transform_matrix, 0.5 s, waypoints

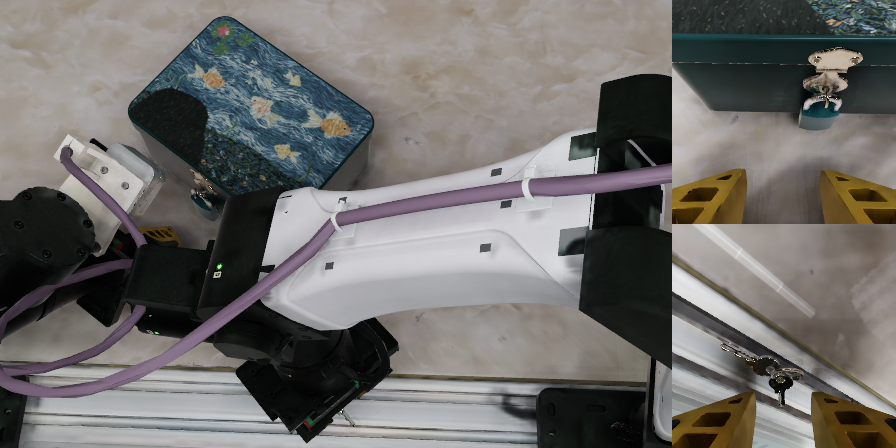R 19 -45 22, -15 -17 -97, 66 -75 3, 26. L 157 122 35, 62 -43 -66, -57 -82 -1, 35. Camera -104 -49 709, 37 1 -93, 4 -100 0
right matrix: 0.732 0.665 -0.152 0.019 0.643 -0.747 -0.168 -0.045 -0.225 0.025 -0.974 0.022; gripper: 0.026
left matrix: 0.536 -0.574 0.619 0.157 -0.381 -0.819 -0.430 0.122 0.754 -0.006 -0.657 0.035; gripper: 0.035

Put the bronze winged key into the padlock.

right matrix: 0.716 0.683 -0.146 0.019 0.666 -0.731 -0.151 -0.043 -0.210 0.011 -0.978 0.012; gripper: 0.025
left matrix: 0.534 -0.573 0.622 0.157 -0.382 -0.819 -0.427 0.122 0.754 -0.009 -0.657 0.035; gripper: 0.034
